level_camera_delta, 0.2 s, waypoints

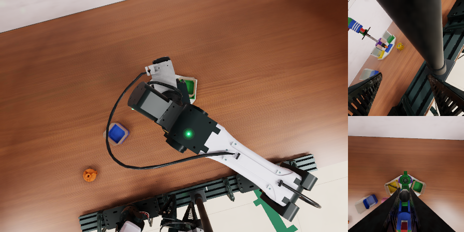R -26 636 116, -16 79 59, 96 -2 28, 18. L 31 804 -254, 21 45 87, 65 60 -47, 94. Camera 888, 0 100 4, 100 0 0

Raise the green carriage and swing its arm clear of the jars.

R491475510508531511497 L500500500500500500501
